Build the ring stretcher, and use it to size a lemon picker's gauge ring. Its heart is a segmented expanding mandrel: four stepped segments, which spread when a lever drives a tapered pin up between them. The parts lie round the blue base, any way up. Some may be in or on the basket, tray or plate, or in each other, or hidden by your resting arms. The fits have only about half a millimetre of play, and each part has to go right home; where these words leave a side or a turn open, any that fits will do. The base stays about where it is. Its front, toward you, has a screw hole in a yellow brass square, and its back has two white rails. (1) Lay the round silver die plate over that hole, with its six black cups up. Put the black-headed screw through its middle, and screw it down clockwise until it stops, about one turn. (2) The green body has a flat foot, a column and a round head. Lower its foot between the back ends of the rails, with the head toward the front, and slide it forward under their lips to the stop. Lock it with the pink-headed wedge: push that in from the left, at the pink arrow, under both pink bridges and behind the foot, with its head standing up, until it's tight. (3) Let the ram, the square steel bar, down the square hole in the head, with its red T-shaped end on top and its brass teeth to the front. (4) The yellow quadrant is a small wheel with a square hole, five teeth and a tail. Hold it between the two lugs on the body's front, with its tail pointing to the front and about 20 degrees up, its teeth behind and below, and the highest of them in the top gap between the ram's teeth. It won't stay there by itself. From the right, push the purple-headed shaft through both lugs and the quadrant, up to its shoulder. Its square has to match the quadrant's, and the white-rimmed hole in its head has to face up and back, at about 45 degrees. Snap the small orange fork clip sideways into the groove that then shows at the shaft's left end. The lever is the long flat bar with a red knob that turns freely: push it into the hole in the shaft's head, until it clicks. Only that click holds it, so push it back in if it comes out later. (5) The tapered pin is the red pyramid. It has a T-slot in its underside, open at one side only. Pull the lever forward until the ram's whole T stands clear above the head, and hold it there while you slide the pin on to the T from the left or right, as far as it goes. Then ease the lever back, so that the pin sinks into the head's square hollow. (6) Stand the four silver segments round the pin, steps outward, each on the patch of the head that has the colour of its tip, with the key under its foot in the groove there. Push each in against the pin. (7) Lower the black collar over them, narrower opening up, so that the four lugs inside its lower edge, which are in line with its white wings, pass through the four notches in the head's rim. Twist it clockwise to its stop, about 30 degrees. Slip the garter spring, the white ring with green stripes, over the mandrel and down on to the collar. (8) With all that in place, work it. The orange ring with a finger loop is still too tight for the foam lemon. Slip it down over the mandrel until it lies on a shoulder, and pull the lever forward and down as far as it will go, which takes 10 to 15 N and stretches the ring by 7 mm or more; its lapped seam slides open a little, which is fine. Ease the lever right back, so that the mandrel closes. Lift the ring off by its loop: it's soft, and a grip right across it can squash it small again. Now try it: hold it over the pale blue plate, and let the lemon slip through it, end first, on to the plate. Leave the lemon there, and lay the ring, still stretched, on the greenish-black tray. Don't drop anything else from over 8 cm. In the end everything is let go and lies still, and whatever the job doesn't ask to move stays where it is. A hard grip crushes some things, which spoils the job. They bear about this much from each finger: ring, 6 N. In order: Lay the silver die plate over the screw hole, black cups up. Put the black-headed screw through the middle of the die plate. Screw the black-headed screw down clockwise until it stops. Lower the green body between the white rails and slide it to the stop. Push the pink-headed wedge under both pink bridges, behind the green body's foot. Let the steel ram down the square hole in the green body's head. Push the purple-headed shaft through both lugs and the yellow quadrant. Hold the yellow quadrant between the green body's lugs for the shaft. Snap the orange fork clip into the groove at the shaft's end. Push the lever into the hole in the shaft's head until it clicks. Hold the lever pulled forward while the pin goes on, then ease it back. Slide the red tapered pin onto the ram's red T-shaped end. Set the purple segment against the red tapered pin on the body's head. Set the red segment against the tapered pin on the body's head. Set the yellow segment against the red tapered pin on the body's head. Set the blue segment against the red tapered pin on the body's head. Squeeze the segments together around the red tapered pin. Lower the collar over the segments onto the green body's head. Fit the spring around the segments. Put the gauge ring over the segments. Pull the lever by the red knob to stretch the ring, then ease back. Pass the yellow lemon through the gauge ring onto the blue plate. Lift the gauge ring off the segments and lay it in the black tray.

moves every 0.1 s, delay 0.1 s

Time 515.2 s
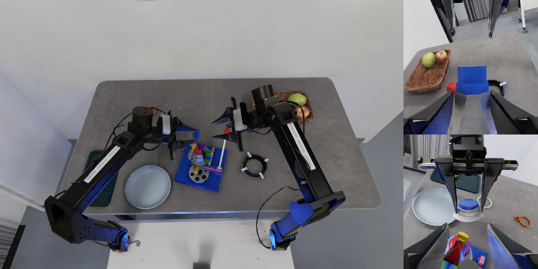C558 R504659354411546505493475597039 L490669356593531517509525404036

R498495498500498503500
R498495498500499503500
R498495497500499503500
R498495497500499503500
R498494497500498503500
R498495498500498502500
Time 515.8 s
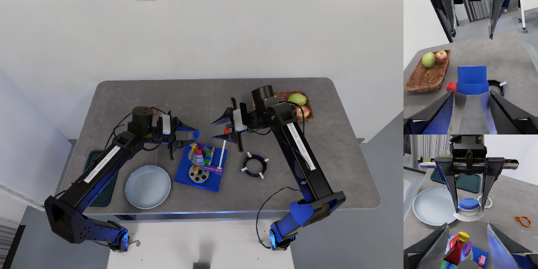C558 R504659354411546505493475597039 L490669356593531517509525404036

R498495498
R498496497
R499496497500499503500
R498496498500499503500
R498495498500499503500
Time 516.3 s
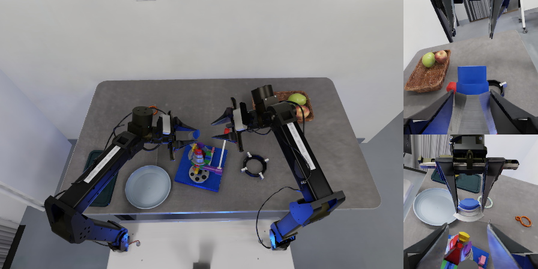C558 R504659354411546505493476597039 L490669356593531517509525404036

R498495498500499503500
R498495498
R498495498
R492498498
R486501500499499502500
